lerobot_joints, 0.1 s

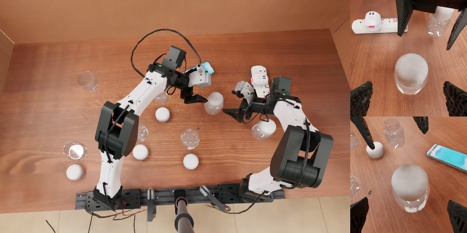R joints -18 97 55 -34 -57 -69, 340 -218 122, 39 75 -54, 86 -50 -7, 91. L joints -31 127 102 -38 49 55, 382 -117 145, -11 -81 -57, -99 14 0, 78. Camera 4 4 930, 33 0 -94, -5 -100 -1
{"right_j1.pos": -18.2, "right_j2.pos": 96.7, "right_j3.pos": 54.8, "right_j4.pos": -34.0, "right_j5.pos": -56.6, "right_j6.pos": -68.6, "right_grip.pos": 99, "left_j1.pos": -31.1, "left_j2.pos": 126.5, "left_j3.pos": 102.4, "left_j4.pos": -37.6, "left_j5.pos": 49.0, "left_j6.pos": 55.0, "left_grip.pos": 85}

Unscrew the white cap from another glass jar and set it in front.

{"right_j1.pos": -18.3, "right_j2.pos": 99.1, "right_j3.pos": 56.6, "right_j4.pos": -32.1, "right_j5.pos": -63.0, "right_j6.pos": -73.1, "right_grip.pos": 100, "left_j1.pos": -31.7, "left_j2.pos": 128.7, "left_j3.pos": 103.7, "left_j4.pos": -36.6, "left_j5.pos": 49.5, "left_j6.pos": 54.7, "left_grip.pos": 85}
